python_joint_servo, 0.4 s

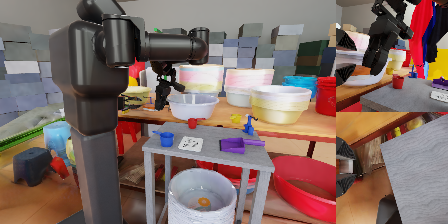R joints -95 -23 93 -110 126 -66 -35, 383 24 99, -5 26 -97, -98 -18 0, 24. L joints -52 83 -117 -143 -40 30 39, 303 108 134, 73 -68 1, -5 -7 -100, 22. Camera -275 -706 360, 68 68 -28, 71 -71 0
right.servo_j([-1.655, -0.399, 1.626, -1.918, 2.198, -1.158, -0.614])
right.gripper.move(0.024)
left.servo_j([-0.914, 1.447, -2.050, -2.494, -0.707, 0.525, 0.680])
left.gripper.move(0.022)

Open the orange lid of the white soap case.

right.gripper.move(0.000)
left.servo_j([-0.903, 1.435, -2.064, -2.463, -0.746, 0.529, 0.683])
left.gripper.move(0.021)
